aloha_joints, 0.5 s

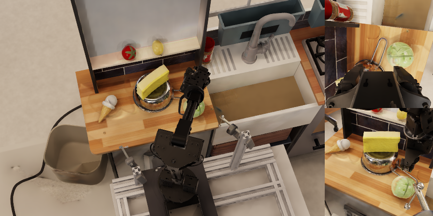R joints -29 -10 38 14 46 47, 259 -99 126, 34 0 -94, -93 -12 -33, 48. Camera -360 126 1360, 42 -9 -90, -22 -98 0
[-0.498, -0.167, 0.658, 0.243, 0.795, 0.817, 0.97]

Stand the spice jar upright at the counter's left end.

[-0.657, 0.108, 0.347, 0.338, 0.883, 0.830, 1.00]
